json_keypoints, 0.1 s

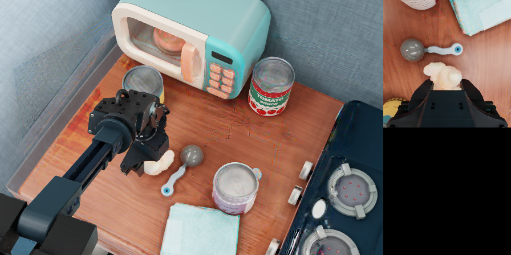R 306 76 39, -2 1 -100, -100 5 2, 38. Camera 65 -156 826, 37 23 -90, 53 -85 0
{"arm": {"points": [308.8, 75.3, 159.0, 335.2, 74.6, 38.3, 276.8, 77.4, 39.7]}}

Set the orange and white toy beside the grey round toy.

{"arm": {"points": [307.7, 79.0, 154.8, 315.5, 78.5, 34.6, 295.5, 79.2, 35.0]}}
